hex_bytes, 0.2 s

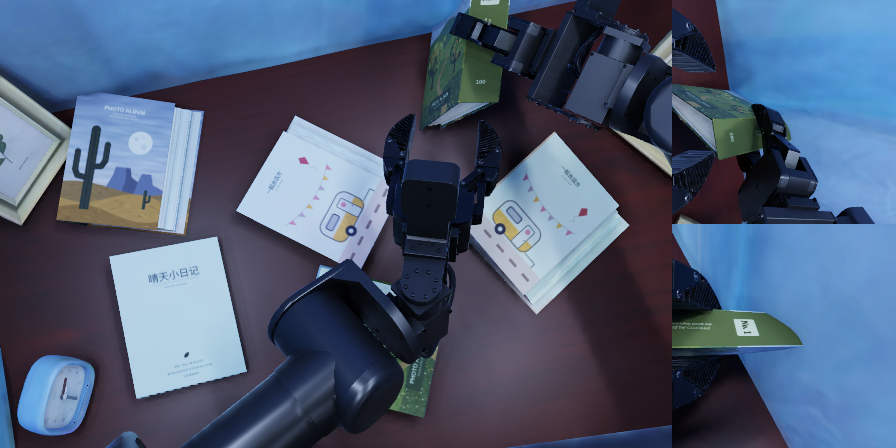R 173 842 403, -36 75 56, 86 50 -12, 38. L 126 786 258, 20 42 88, 98 -16 -14, 71. Camera 950, 0 98 18, 100 0 0

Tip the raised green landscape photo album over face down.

8438C779F8B777E778D7679B8427E774477A803505
